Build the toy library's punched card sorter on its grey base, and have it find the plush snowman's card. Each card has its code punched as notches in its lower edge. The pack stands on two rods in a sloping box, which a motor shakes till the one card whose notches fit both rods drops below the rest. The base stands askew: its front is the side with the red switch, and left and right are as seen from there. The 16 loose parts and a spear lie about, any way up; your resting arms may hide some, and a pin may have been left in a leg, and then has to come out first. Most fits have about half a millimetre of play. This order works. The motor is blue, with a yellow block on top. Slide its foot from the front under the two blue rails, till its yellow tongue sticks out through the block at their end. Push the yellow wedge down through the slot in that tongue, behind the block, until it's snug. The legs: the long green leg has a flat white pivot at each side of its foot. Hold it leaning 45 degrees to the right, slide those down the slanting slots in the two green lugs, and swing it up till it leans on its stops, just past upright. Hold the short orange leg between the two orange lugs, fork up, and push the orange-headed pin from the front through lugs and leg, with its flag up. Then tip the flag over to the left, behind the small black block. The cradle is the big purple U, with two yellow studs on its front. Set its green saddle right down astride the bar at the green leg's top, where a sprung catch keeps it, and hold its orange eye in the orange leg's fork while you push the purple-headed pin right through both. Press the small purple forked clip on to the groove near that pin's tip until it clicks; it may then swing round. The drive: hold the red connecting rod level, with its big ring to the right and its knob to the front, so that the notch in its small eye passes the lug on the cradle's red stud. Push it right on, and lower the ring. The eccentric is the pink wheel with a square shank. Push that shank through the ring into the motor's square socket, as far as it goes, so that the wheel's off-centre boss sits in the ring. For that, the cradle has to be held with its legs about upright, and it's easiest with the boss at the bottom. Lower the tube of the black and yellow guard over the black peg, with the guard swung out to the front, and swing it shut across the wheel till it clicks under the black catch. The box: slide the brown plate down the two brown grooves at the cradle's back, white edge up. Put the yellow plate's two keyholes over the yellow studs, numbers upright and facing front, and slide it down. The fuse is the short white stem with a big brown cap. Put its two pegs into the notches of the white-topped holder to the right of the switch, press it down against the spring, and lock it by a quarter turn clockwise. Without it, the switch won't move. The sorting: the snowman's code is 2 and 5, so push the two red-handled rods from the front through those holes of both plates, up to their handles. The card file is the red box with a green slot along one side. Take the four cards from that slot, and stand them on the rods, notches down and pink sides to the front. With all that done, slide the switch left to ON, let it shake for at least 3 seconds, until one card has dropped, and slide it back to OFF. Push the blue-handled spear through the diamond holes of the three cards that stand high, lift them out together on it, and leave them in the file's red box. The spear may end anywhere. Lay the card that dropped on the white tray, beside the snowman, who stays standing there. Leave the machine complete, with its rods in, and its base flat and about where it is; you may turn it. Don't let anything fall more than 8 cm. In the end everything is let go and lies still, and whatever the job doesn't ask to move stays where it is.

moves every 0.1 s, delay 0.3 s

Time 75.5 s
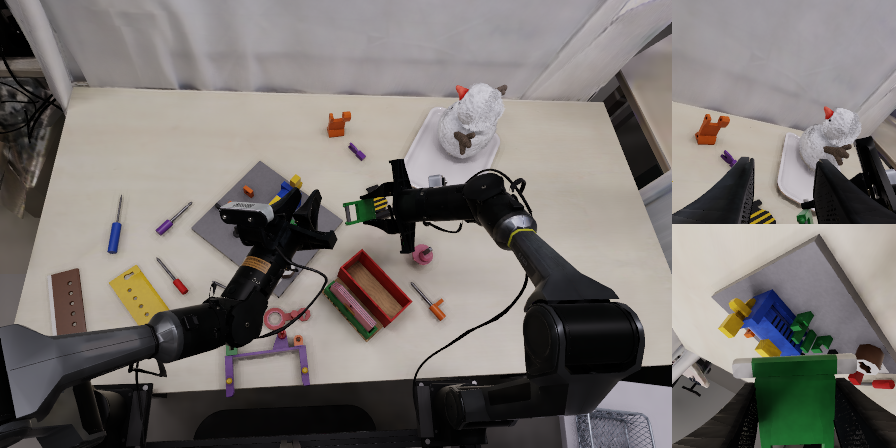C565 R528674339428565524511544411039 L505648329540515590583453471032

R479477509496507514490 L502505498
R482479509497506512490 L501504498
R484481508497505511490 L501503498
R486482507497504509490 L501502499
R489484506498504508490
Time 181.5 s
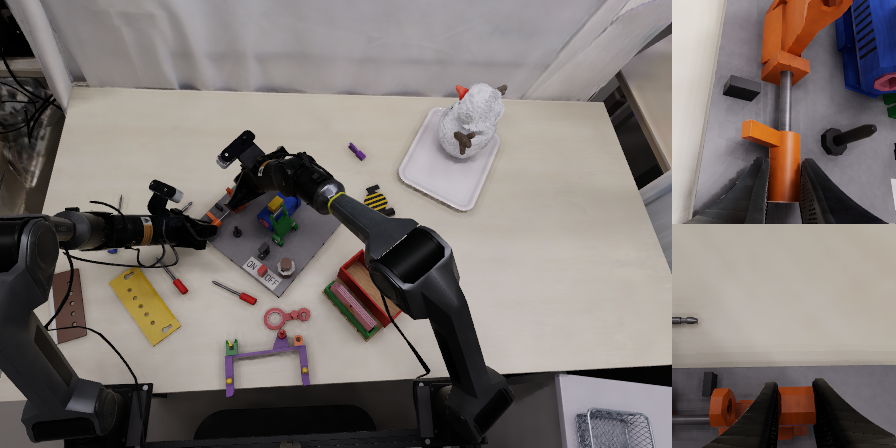C565 R470698363452579538559496581017 L457709339566567535573455448016

R495502502494500492490
R496502502495501492490
R498502501498500495490
R499502500
R499502500
hold
R499502501
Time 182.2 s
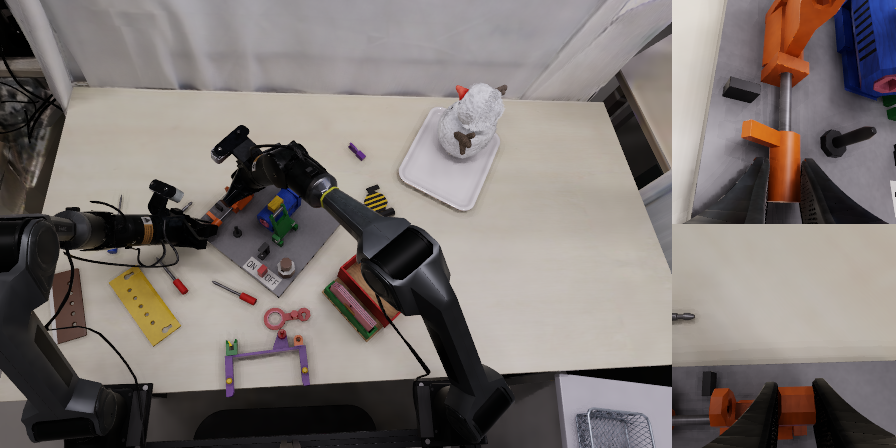C565 R469698363458584534559497580017 L457709339566567535573455448016

hold
hold
hold
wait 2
R499501500500500500522
R499501500500500500522
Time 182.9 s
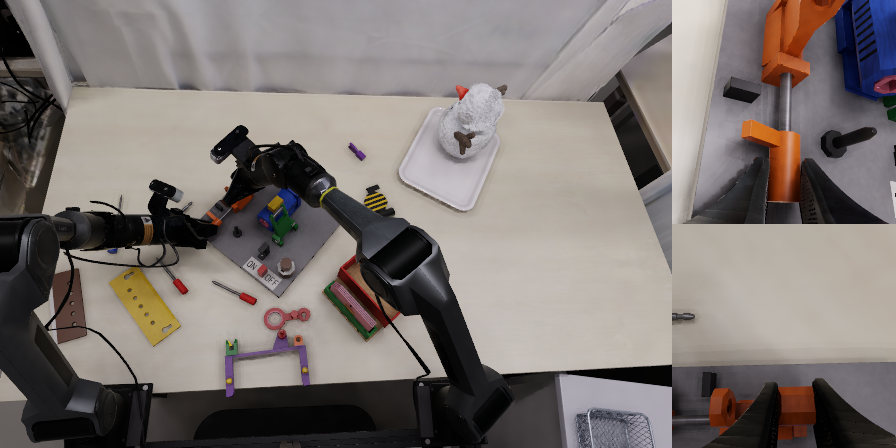C565 R469698363458584534559497581017 L457709339566567535573455449016

R500501500500500500517
hold
R501498501
R501498501
R501498501
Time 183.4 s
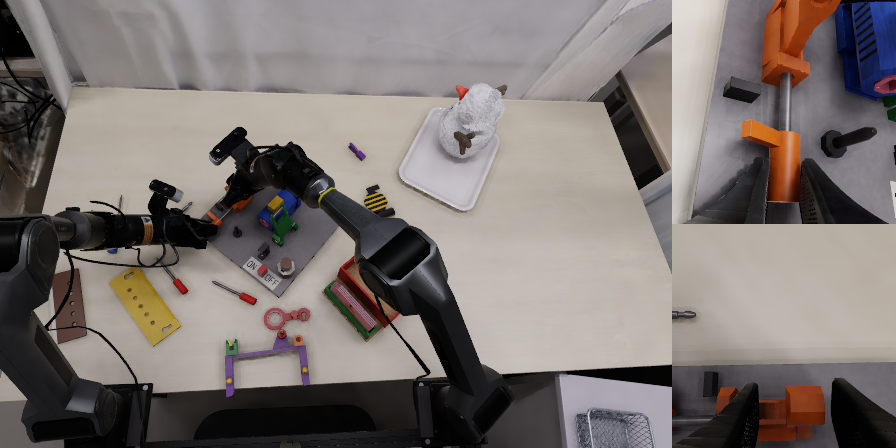C565 R469699363458584534559497581038 L457709339566567535573455449016

R501498501
R501498501
R501498501
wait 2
R506490497 L502500502
R512481494500501500500 L504500505
R515476491 L505500507
R515477492 L506500507
R514483493 L505500506
R511492495 L505500507
R508500497 L505500507
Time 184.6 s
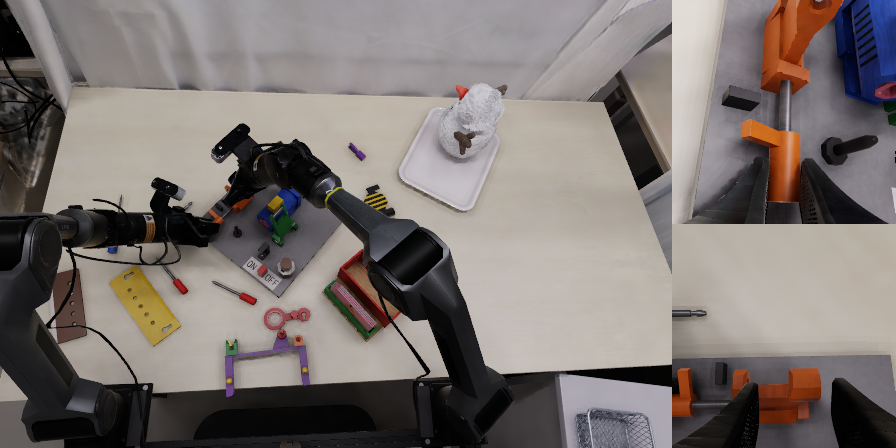C565 R472690360457583535559496581038 L459709341566567535573455448016

R506504498 L505500506
R505505498 L504500505
R505505498 L504500505
R505504498 L504500505
R504503499 L504500505
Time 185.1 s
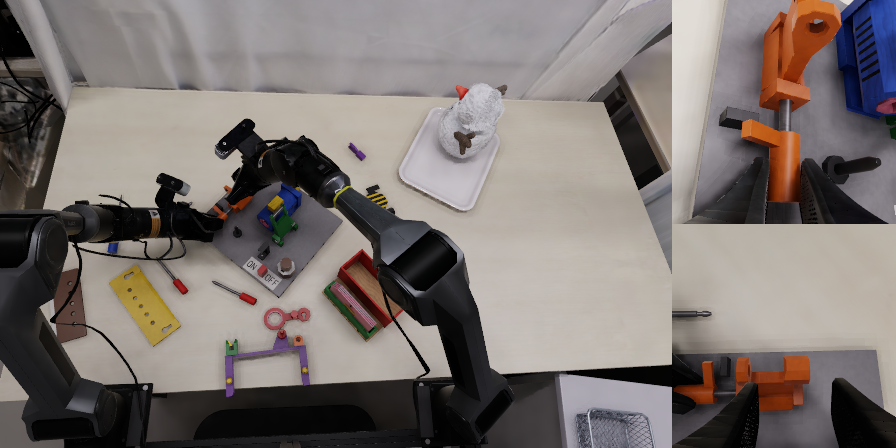C565 R473688360457583535559496580038 L460709343566567535573455448016

R502501500 L505500506
L505500506
L506500507
L505500507
L505500506
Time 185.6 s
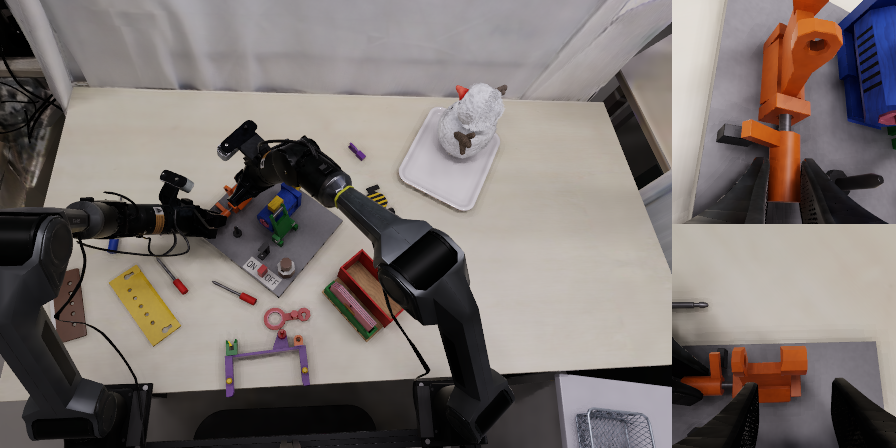C565 R474689360459584534559496581038 L462709345566567535573455448016

L503500504
L501500502
hold
hold
hold
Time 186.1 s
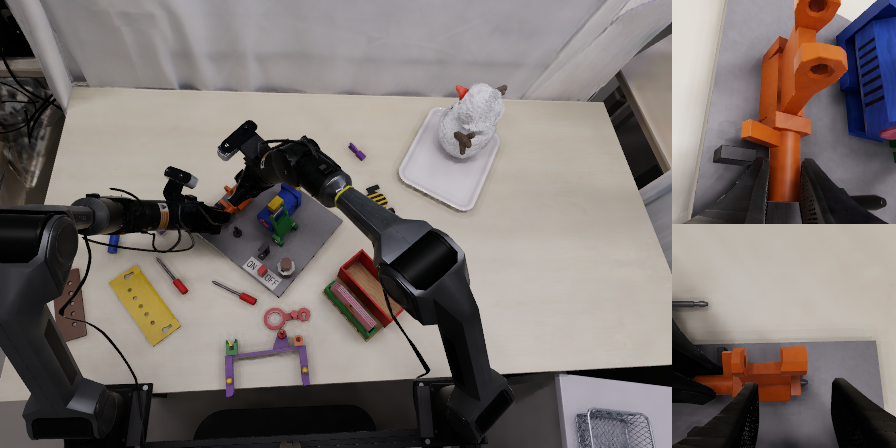C565 R474689360459584534559496581038 L463709346566567535573455449016

hold
L501500501500500500514
L501500501500500500513
L501500501500500500510
L497503500
L496503500
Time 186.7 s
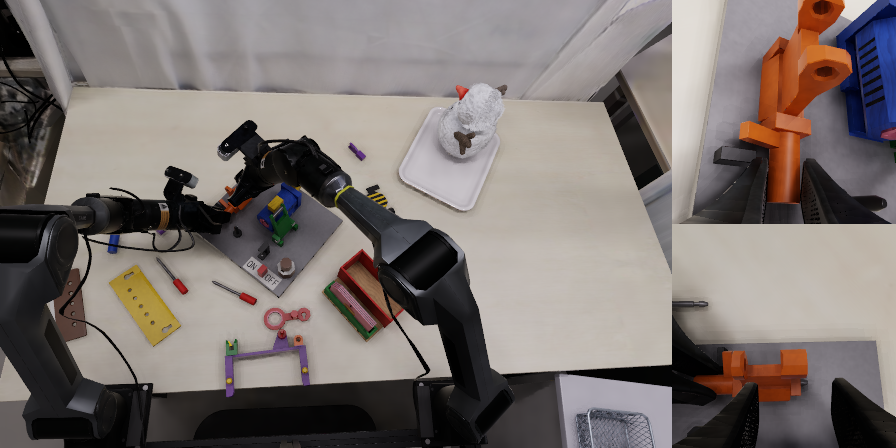C565 R474689360459584534559496581038 L465708346567566534572455447028

L497502500
L497502500
L497502500
L497502500
L497502500
L498502500
L498502500
L498502500
L498502500
L498501500
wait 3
L491493497
L483486494
L477480490
L474476488
L490480487
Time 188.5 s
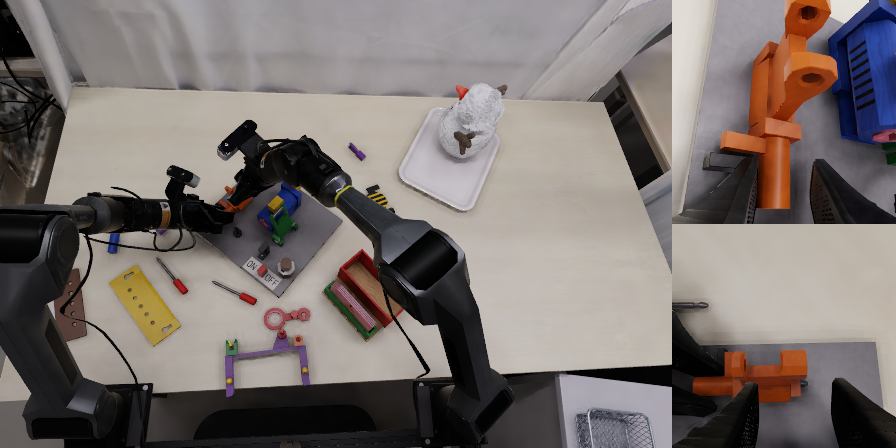C565 R474689360459584534559496581038 L463707346567566534572454448028

L504486488501504498500
L511490490501505497500
L513491491501505497500
L513491493501506497500
L513490493501506497500
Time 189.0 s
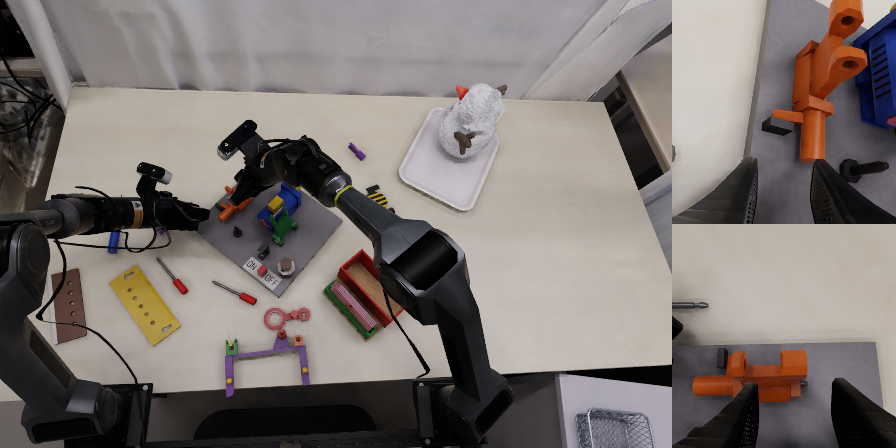C565 R474689360459584534559496581038 L453704345562568538576456453028

L511492494501505498500
L508495496501503499500
L504498497
L501500498
hold
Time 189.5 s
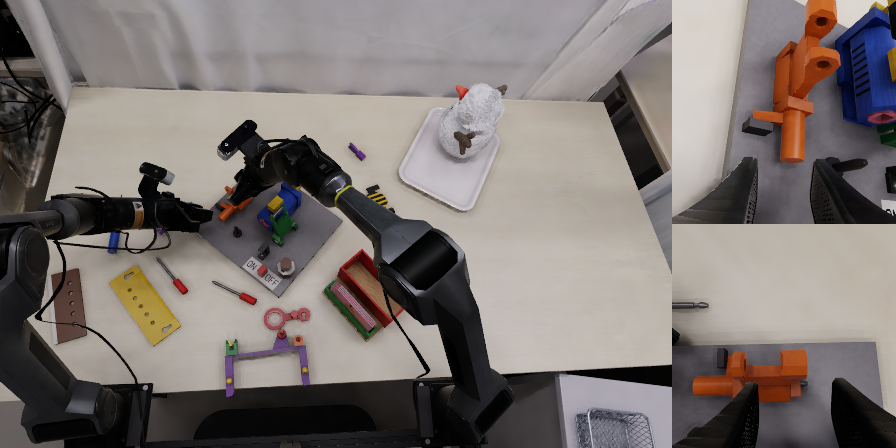C565 R474689360459584534559496581038 L455701344566566536573455449028

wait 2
L500501501502499503500
L501502502503499506500
L500503502506498512500
L498504503508496517500
L494503502509495520500
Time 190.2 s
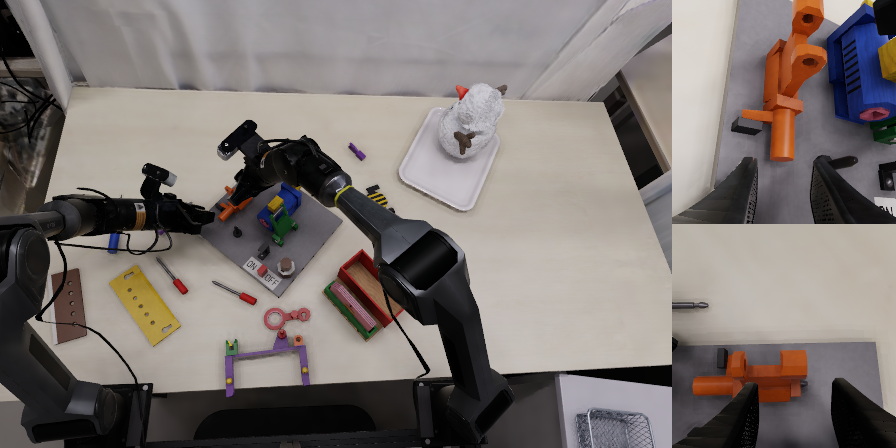C565 R474689360459584534559496581038 L456701343565567536574457448028

L491503501510495522500
L488502498509495523500
L486501496509495524500
L483499493508494524500
L481498491507494524500
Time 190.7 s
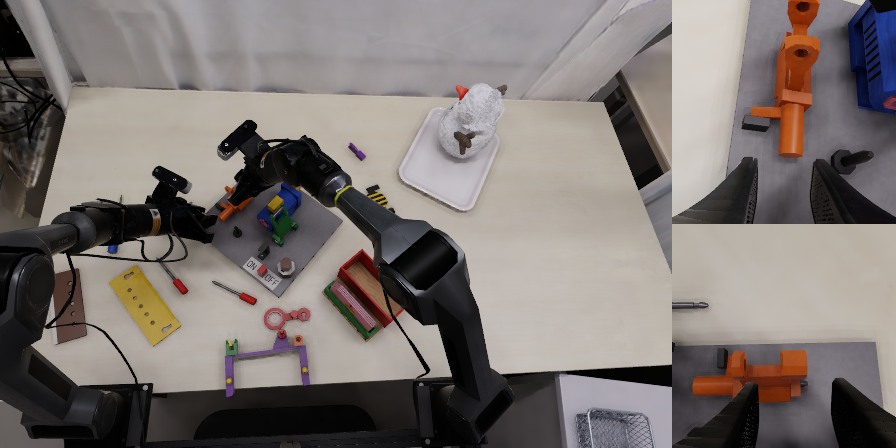C565 R474689360459584534559496581038 L455702341542578547583488446028

L479496489506495524500
L479495487506495525500
L480494485504496525494
L480493484503497526494
L486494480499499526495
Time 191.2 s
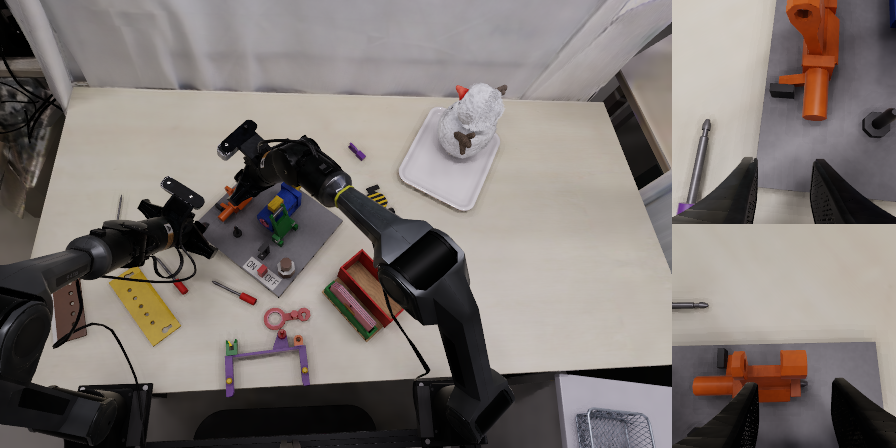C565 R474689360459584534559496581038 L451700336514582556583521449027

L491495477497499525500
L502498474493502524500
L512499474490504522500
L521501473488506518500
L525505471486507515500
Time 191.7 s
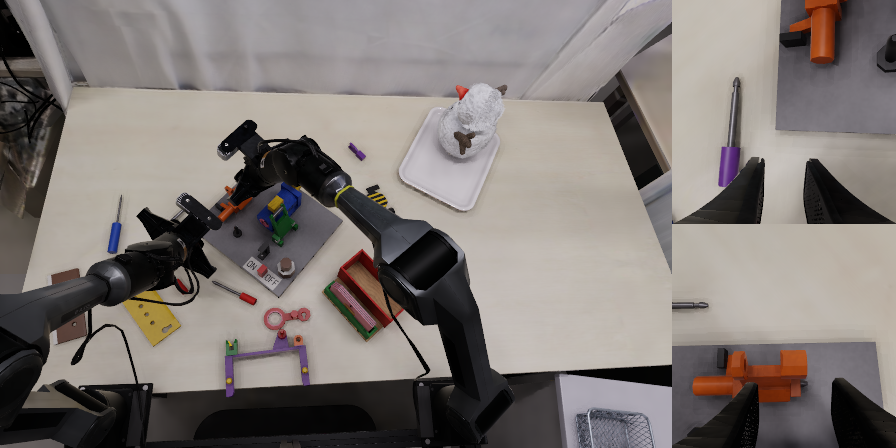C565 R474689360459584534559496581038 L448698328490583555571545446021

L519506476488505511500
L520507475487505509500
L522507473487506508500
L522507474487506507500
L523507471487507507500
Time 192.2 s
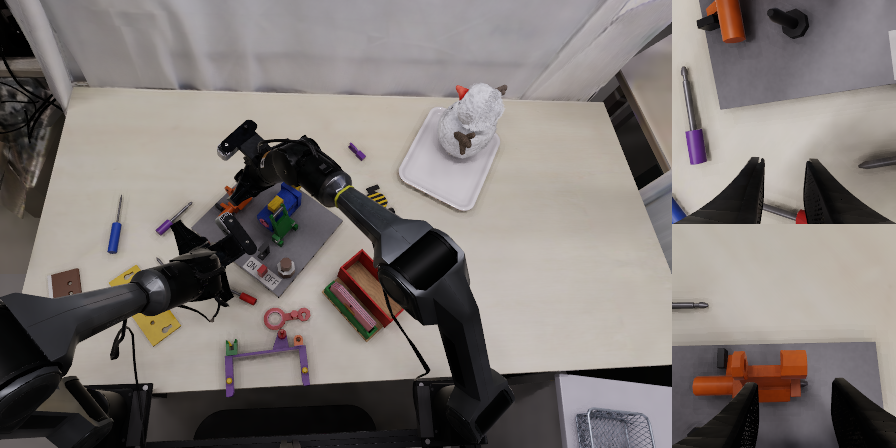C565 R474689360459584534559496581038 L460699317480589542554546430021

L523507469486507507500
L522507470487507506500
L522507468486508506500
L522507465486508506500
L520506467486508505500
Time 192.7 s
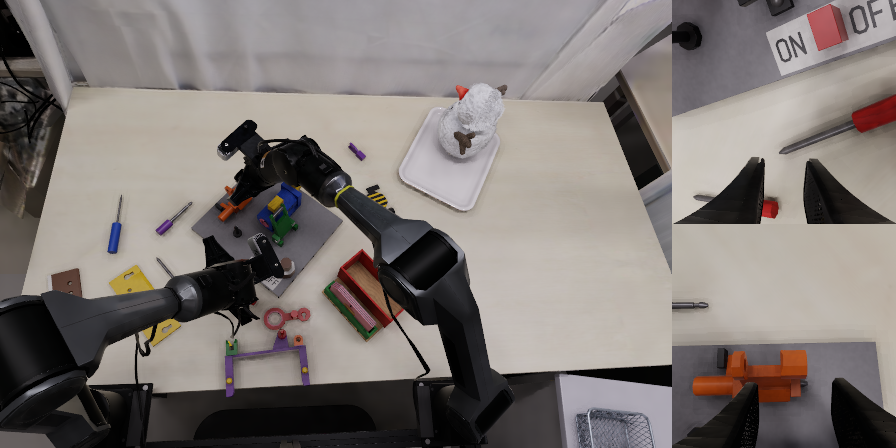C565 R474689360459584534559496581038 L470701306478593530543536417021

L519505464486508505500
L519504463486509505500
L518504464486508505500
L515503467487507504500
L511503471489506504500
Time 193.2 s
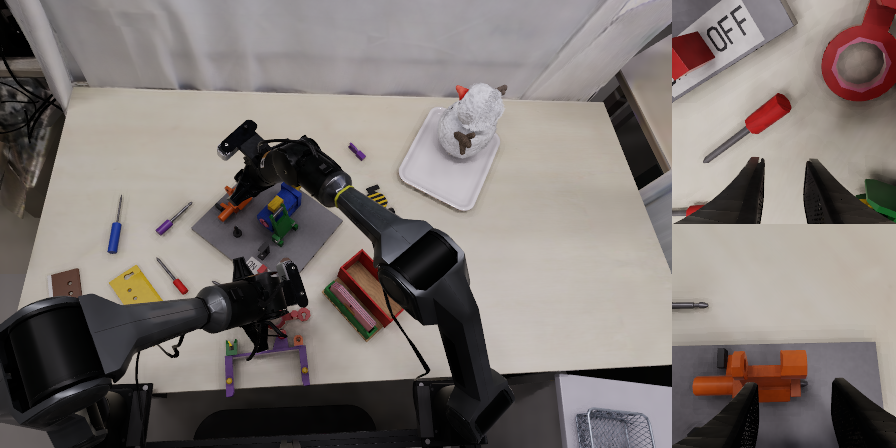C565 R474689360459584534559496581038 L480703293477596516530522407021

L509502475491505503500
L507502480492504503500
L504501485494503503500
L503501487495502503500
L502501488495502503500
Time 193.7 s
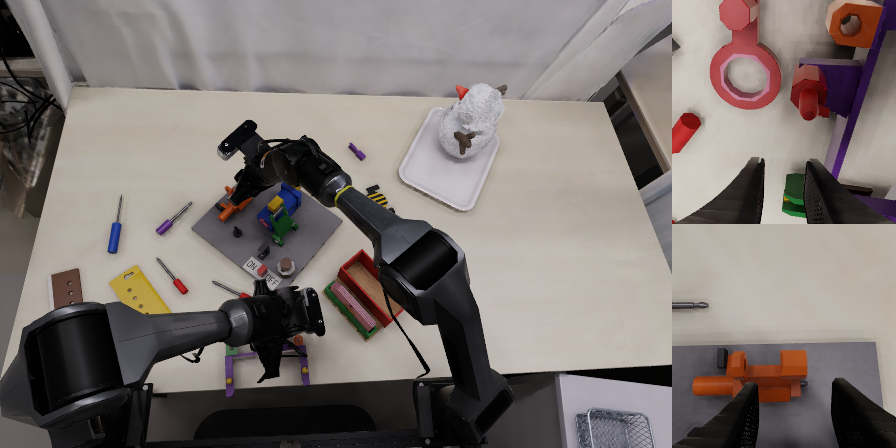C565 R474689360459584534559496581038 L486703283477597505520510403021

L502501489495502503500
L502501490496502503500
L502501490496502503500
L501501490496501503500
L500501492497501503500
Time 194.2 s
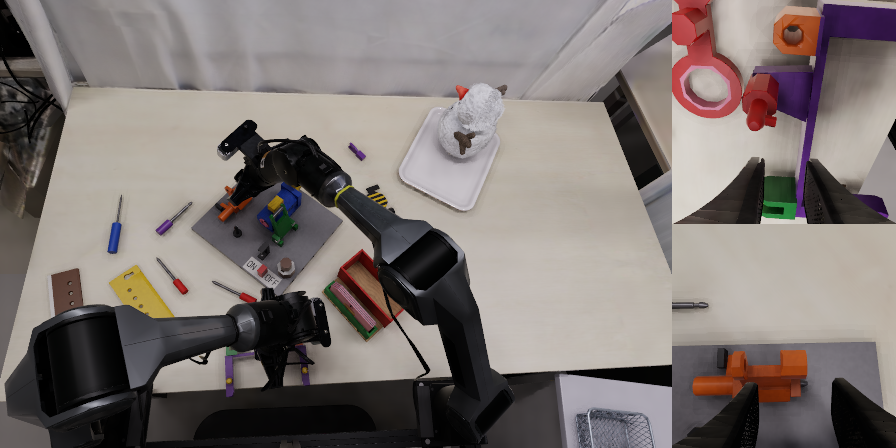C565 R474689360459584534559496581038 L488703278476597501515505401021

L499501495498500502500
L498501497
L498501497498499502500
L498501498
L498501498
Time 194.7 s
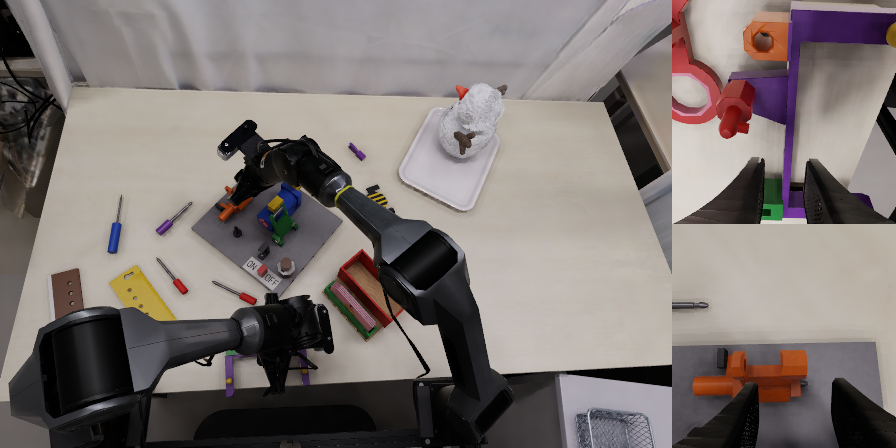C565 R474689360459584534559496581038 L489704277476597499514503401021

L498501499
hold
hold
hold
hold
L498508501
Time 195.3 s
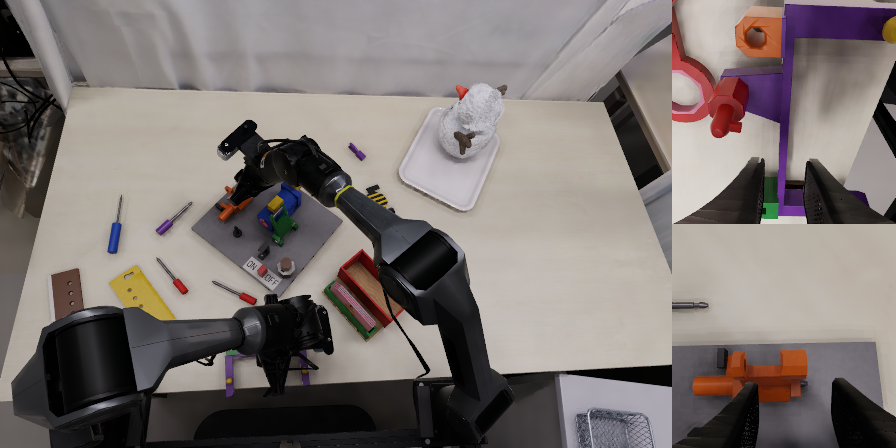C565 R474689360459584534559496581038 L488704276474597498514502401021

L496515501
L496518501501499500500
L495518501
L496516502
L497514502
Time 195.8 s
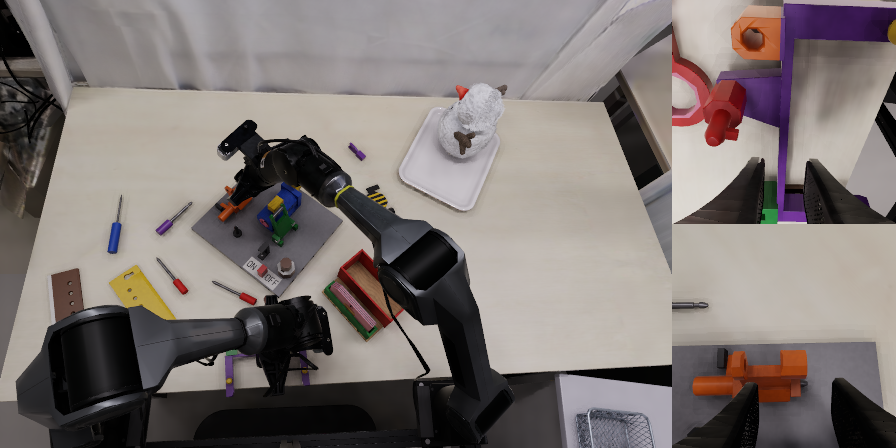C565 R474689360459584534559496581038 L488707276473596497514501401021

L497511502
L497510502
L496510502
L496510502
L496509502
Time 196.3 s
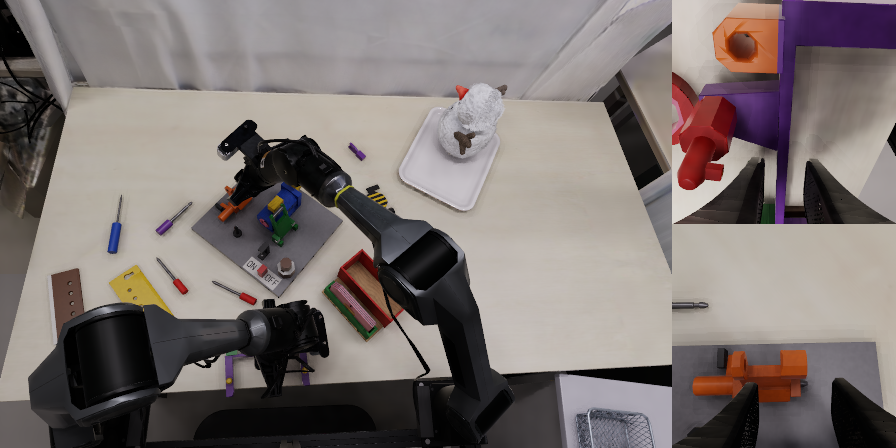C565 R474689360459584534559496581038 L487712275474596497514501401021

L497506502
L498504502
L498503502
L498503502
L498502502
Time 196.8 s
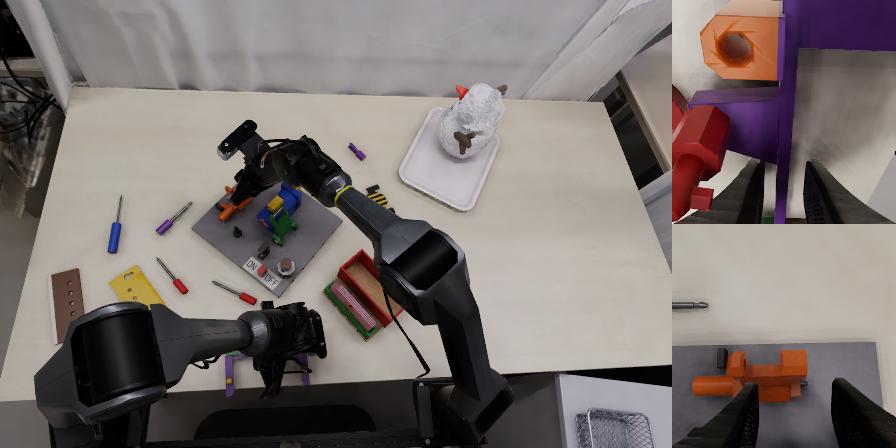C565 R474689360459584534559496581038 L486714275474596497514501401021

L498502502
L498502502
L499501501
hold
hold
hold
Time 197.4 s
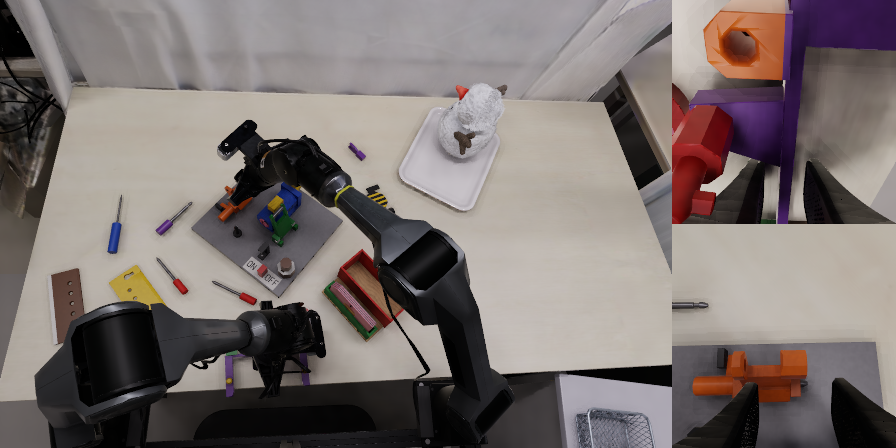C565 R474689360459584534559496581038 L486714276474597498515502401021

L500500500500500500479
L500500500500500500479
L500500500500500500494
hold
hold
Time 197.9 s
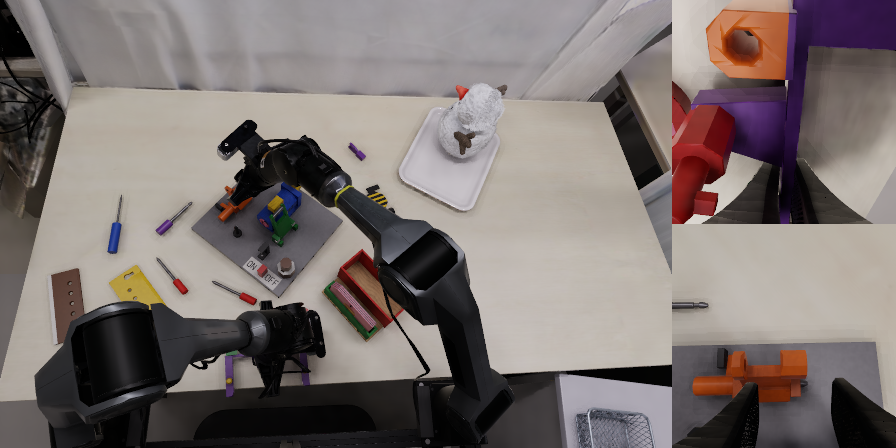C565 R474689360459584534559496581038 L486714276474597498515502401005

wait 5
L500487500
L500475499
L494472499495494499496
L491474500491488497496
L489484500488483495496
L489491498487482494496
